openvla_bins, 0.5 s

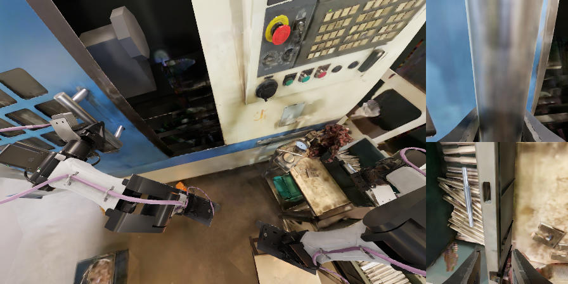R 632 160 588, 45 29 84, -84 46 29, 25. L -410 -58 487, -1 -75 66, 98 -14 -15, 28. Camera 894, -17 -43 -89

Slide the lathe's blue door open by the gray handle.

128 128 128 128 128 128 72 132 126 128 132 133 132 175
